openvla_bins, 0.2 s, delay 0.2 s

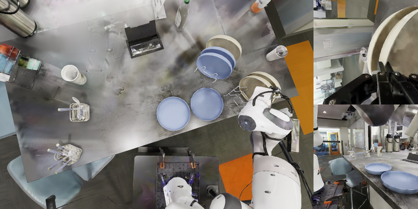R 595 -82 810, 69 -45 56, -44 35 83, 7. Camera 988, 6 -9 -99

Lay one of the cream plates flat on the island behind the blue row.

128 128 128 128 128 128 0
